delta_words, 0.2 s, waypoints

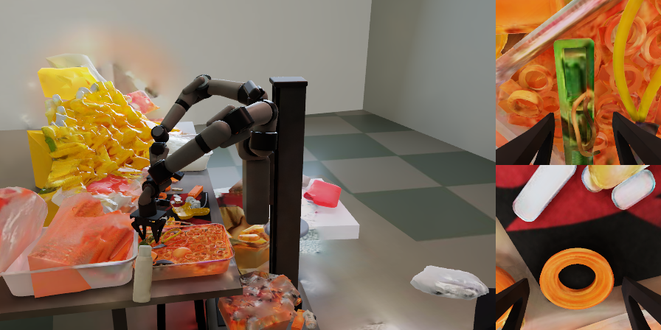R -375 810 1868, 0 100 0, -19 0 -98, 77. L -321 768 1403, 1 100 0, 94 -1 -35, 48. Base. Camera 833, 0 34 94, 100 0 0

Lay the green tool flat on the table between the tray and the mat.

R down 3 tipaway 0 close 1 L down 3 tipaway 0 close 1 B500500500
